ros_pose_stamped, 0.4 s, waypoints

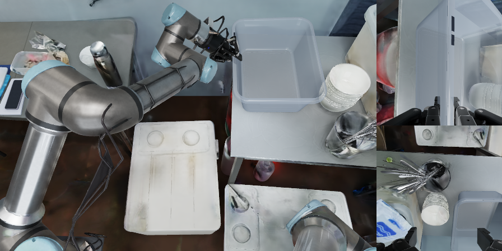R 371 -463 1218, 48 -2 -87, 2 100 -1, 88. L 710 -124 928, -1 -75 -66, -1 -66 75, 19. Camera 6 -1 1728, 46 6 -89, 3 -100 -5
right_pose: {position: {x: 0.3710, y: -0.4628, z: 1.2182}, orientation: {x: 0.009, y: 0.968, z: -0.007, w: 0.250}}
right_gripper: {position: 0.0876}
left_pose: {position: {x: 0.7096, y: -0.1244, z: 0.9276}, orientation: {x: 0.912, y: -0.010, z: -0.004, w: 0.411}}
left_gripper: {position: 0.0192}

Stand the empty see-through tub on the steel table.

left_pose: {position: {x: 0.7092, y: -0.1242, z: 0.9216}, orientation: {x: 0.914, y: -0.004, z: -0.005, w: 0.406}}
left_gripper: {position: 0.0001}
